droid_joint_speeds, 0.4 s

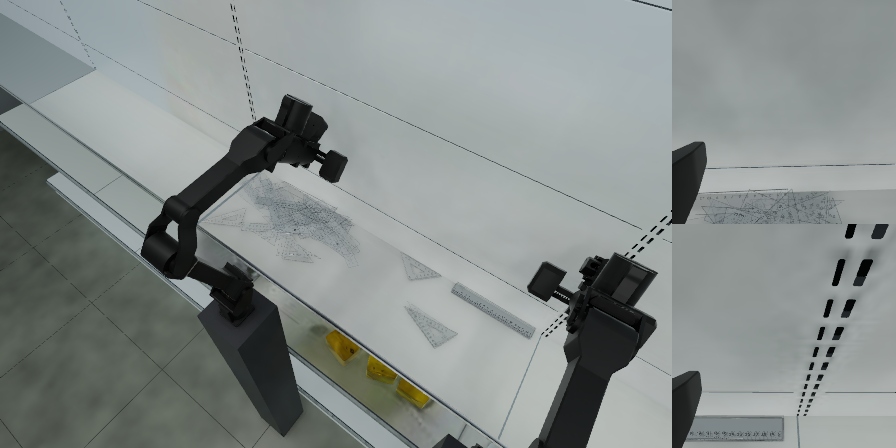R joints 1 70 73 -45 1 1, 352 -306 262, 74 0 -67, 0 -100 0, 86. L joints -1 69 73 -44 1 0, 347 300 269, 76 -3 -65, -3 -100 1, 86. Camera -205 -148 949, 48 36 -80, 60 -80 0

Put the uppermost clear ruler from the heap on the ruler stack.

[0.17, -0.06, -0.23, 0.24, -0.05, -0.16, 0.00, 0.00, 0.00, 0.00, 0.00, 0.00, 0.00, 0.00]
